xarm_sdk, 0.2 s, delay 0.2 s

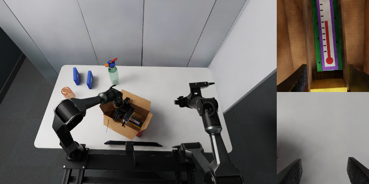R 227 -291 263, 55 3 -83, 7 -100 1, 59. L 220 51 72, -6 -16 -99, -90 43 -2, 51. Camera -158 -40 978, 51 1 -86, 2 -100 0
right.set_servo_cartesian([227.5, -290.6, 263.0, 179.2, -33.5, 4.3])
right.set_gripper_position(539)
left.set_servo_cartesian([220.2, 50.5, 72.2, -179.0, -9.6, -115.7])
left.set_gripper_position(466)

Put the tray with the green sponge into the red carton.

right.set_servo_cartesian([227.6, -290.6, 263.1, 179.2, -33.5, 4.3])
right.set_gripper_position(545)
left.set_servo_cartesian([217.8, 55.7, 67.1, -179.8, -9.6, -115.0])
left.set_gripper_position(423)
